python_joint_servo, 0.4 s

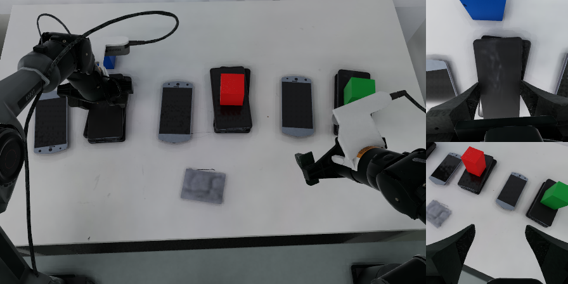R joints 25 61 -30 -6 31 7, 229 -199 115, 52 20 -83, 37 -93 1, 93. L joints -10 110 -73 -2 49 -11, 384 231 33, 12 1 -99, 5 -100 -1, 73. Camera -13 11 728, 40 -2 -92, -2 -100 1
right.servo_j([0.433, 1.065, -0.522, -0.108, 0.539, 0.117])
right.gripper.move(0.093)
left.servo_j([-0.183, 1.924, -1.275, -0.038, 0.847, -0.194])
left.gripper.move(0.073)

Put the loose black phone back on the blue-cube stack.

right.gripper.move(0.094)
left.servo_j([-0.179, 1.919, -1.272, -0.044, 0.836, -0.177])
left.gripper.move(0.087)
